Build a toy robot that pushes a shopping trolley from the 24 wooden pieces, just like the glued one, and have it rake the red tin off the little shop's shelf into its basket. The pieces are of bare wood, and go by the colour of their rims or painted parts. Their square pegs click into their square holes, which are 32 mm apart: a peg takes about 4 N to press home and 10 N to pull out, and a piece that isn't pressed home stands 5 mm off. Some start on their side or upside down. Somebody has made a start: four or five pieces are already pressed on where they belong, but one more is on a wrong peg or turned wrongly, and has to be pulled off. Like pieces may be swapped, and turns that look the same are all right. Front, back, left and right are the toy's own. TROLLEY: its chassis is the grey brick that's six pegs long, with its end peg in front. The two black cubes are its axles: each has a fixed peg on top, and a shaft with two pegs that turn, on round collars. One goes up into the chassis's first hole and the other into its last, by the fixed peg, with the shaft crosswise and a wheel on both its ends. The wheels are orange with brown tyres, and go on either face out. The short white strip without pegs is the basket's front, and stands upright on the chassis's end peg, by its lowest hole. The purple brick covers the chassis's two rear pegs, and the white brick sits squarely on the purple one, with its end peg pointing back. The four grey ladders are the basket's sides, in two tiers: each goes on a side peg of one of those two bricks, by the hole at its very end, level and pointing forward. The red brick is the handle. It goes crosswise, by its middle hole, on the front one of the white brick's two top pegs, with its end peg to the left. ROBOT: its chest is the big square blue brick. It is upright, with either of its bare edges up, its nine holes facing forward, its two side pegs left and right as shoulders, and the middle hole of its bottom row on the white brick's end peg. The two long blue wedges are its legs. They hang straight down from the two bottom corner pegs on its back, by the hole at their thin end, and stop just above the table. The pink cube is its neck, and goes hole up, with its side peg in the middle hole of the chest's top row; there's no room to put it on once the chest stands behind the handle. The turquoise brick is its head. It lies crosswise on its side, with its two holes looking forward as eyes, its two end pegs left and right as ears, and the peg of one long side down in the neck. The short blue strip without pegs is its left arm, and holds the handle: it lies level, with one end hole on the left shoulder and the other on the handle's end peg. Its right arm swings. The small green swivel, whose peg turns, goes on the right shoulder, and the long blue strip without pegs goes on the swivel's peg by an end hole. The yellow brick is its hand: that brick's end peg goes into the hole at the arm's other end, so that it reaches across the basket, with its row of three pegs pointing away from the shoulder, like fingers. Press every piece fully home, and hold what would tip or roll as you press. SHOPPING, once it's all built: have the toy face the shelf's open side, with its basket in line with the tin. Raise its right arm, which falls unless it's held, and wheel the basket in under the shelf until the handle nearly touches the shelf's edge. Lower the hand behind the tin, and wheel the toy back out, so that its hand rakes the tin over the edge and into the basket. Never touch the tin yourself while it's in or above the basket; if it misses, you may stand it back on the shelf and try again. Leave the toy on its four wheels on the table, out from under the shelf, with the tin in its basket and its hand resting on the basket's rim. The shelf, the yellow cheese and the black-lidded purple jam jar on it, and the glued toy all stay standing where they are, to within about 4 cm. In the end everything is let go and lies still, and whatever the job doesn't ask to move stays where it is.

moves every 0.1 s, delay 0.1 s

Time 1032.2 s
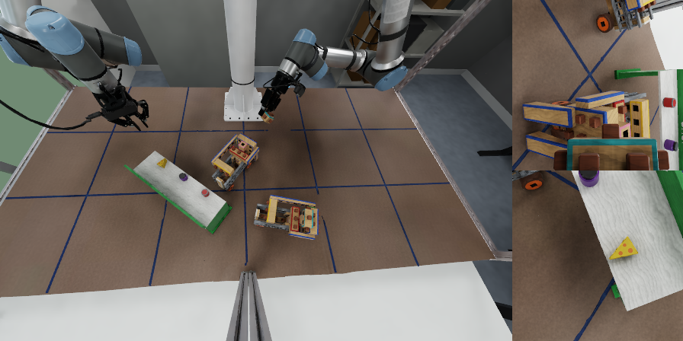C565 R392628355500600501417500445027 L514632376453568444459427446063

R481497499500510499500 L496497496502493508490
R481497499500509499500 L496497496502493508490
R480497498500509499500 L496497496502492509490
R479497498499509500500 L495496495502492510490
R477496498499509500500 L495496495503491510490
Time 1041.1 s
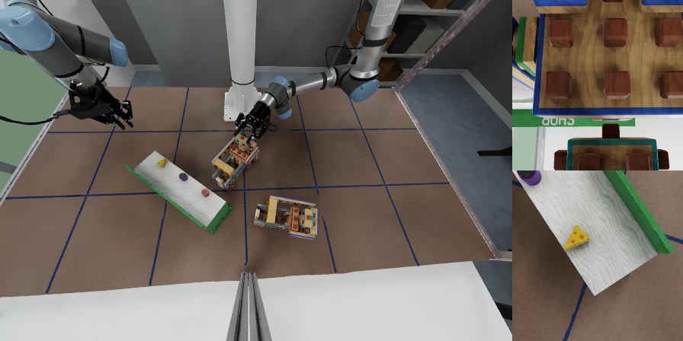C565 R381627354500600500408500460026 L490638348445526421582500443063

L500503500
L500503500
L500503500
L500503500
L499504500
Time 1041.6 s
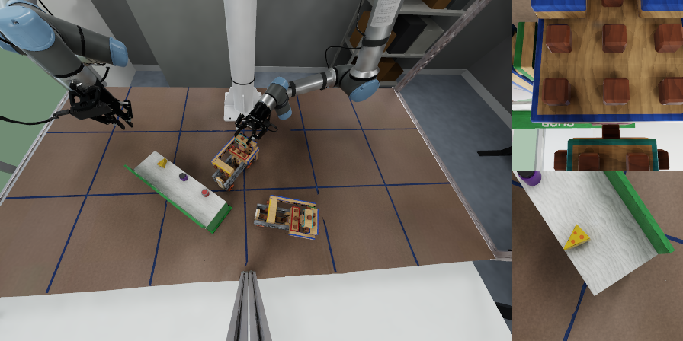C565 R381627354500600500408500460026 L490639348445526421582500443063

L499503500
L499502500
hold
hold
hold
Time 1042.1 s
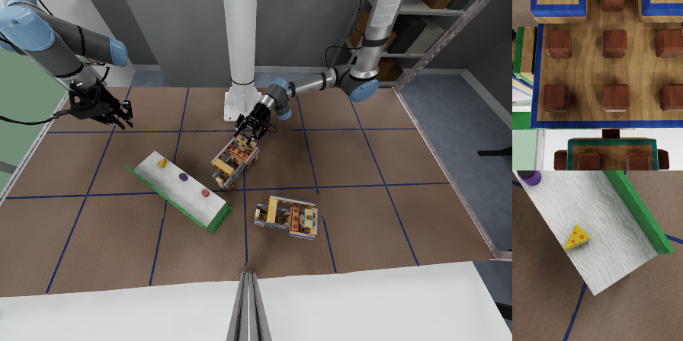C565 R381627354500600500408500460026 L490640348445526421582500443063

L500501500
L500502500
L500503500
L500503500
L500504500
L500504500
L500505500
L500505500
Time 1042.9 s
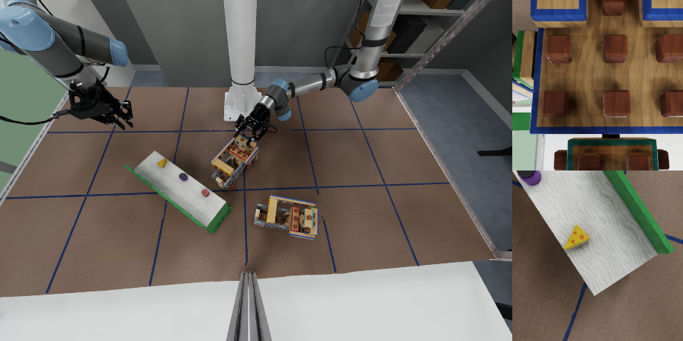C565 R381627354500600500408500460026 L490641348445526421582500443063

L500504500
L500503501
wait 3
L500502500
L500502500
L500502500
L500502500
L501502500
L501502500
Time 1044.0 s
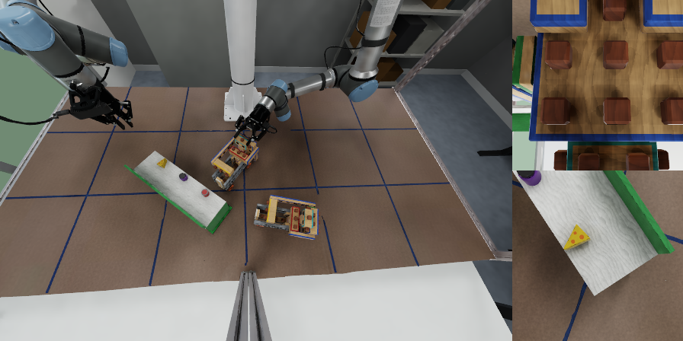C565 R381627354500600500408500460026 L490642348444525421582500443063

L501502500
L501502500
L501502500
L501502500
L501503500
L501503500
L501503500
L501503500
L501503500
L501503500
L500503500
L500503500
L500503500
L501503500
L501503501500500499514
L501503501500500499510
L501503501500500499510
L501503501500500499510
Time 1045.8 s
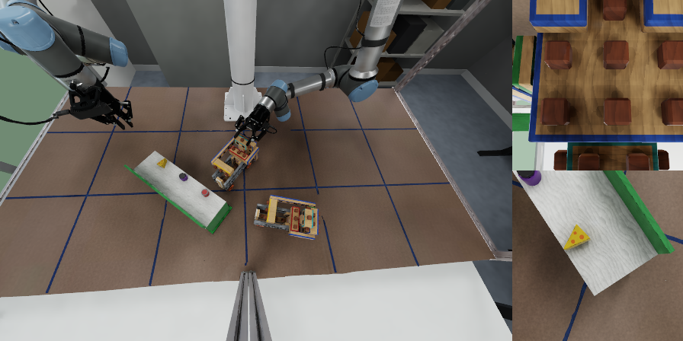C565 R381627354500600500408500460026 L490642348445525421582500443065

L501502500500500499507
hold
hold
hold
hold
hold
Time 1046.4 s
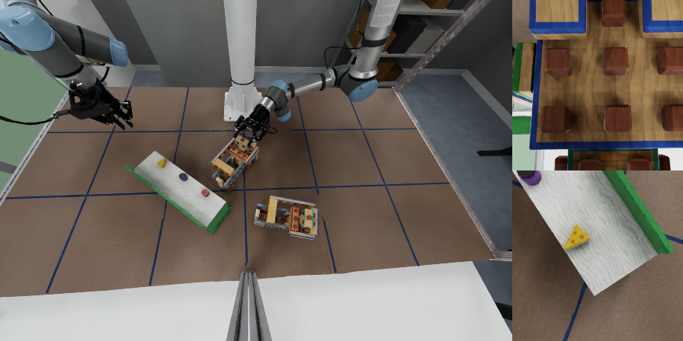C565 R381627354500600500408500460026 L490643348445526421582499443072

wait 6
R506501500500501500505
R511502500500502500505
R517503500500503500505
R521503500500504500505
R523503500500505500500
R521503500500504500500
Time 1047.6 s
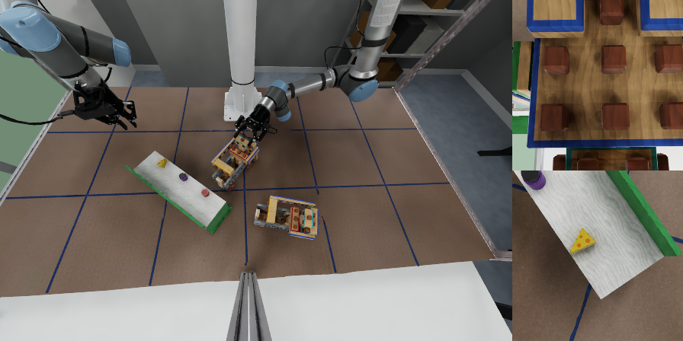C565 R385627354500600500407500463031 L490643348445526421582499443072

R521503500500505500500
R521503500500505500500
R522504500500506500500
R523504500500507500500
R524504500500507500500
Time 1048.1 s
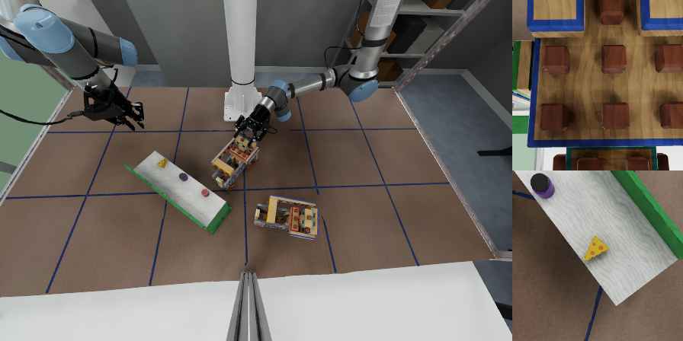C565 R392628354500600500405500468031 L490643348445526421582499443072

R524504500501507500500
R524504500501507500500
R522503500501507500500
R522503500500507500500
R522503500500508500500
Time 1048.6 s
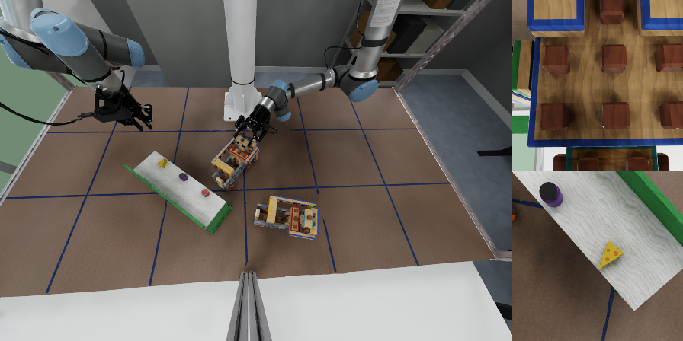C565 R399629354501600500403501475031 L490643348445526421582499443072

R523504500500508501500
R524504500500508501500
R524504500500509501500
R525504501500509500500
R524504501500509500500
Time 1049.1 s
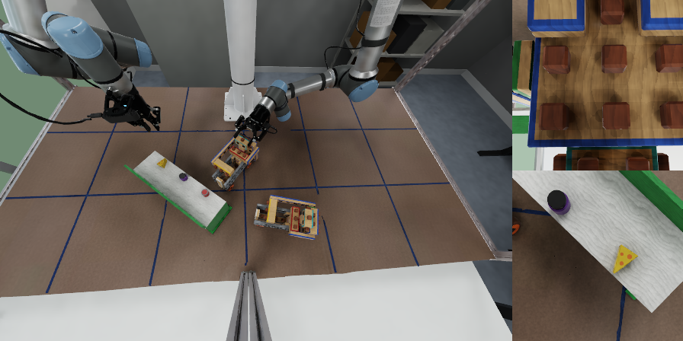C565 R406630354500600500401500483031 L490643348445526421582499443072

R521503501500508500500
R521503500500508500500
R521503500501508500500
R523504500501509500500
R524504500501509500500
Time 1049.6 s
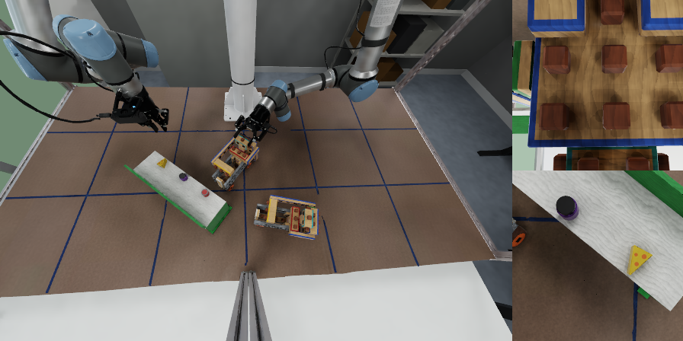C565 R413631354501600500400501492031 L490643348445526421582499443072

R524504500500509500500
R524504500500509500500
R523504500500509501500
R523504500500509501500
R524503500500510501500
